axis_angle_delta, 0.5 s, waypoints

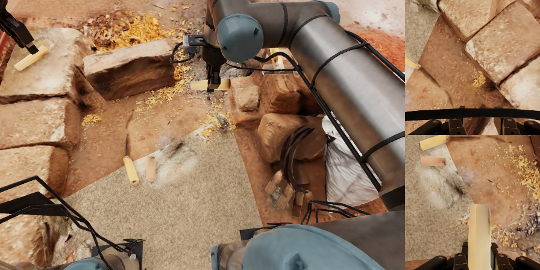R 514 -92 354, 2 3 -100, 100 -2 1, 30. L 624 446 431, 0 0 -100, 61 79 0, 42. Camera 83 2 841, 45 -9 -89, -10 -99 5

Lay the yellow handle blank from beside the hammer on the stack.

right position: 8.6 -17.8 7.8; rotation: -0.47 0.25 -0.85 2.4; gripper: 0.0
left position: 0.0 0.0 0.0
